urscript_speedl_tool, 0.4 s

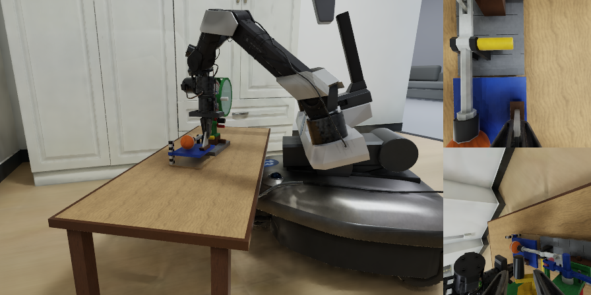R -99 46 1183, -24 65 -72, 23 76 61, 27. L -52 205 967, 0 100 -1, 95 0 -31, 6. Camera 600, 0 25 97, 100 0 0

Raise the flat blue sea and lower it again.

speedl(in_tool([0.000, 0.000, 0.000, 0.00, 0.00, 0.00]), a=5) # right
rq_move(180) # right
speedl(in_tool([0.000, 0.000, 0.000, 0.00, 0.00, 0.00]), a=5) # left
rq_move(255) # left
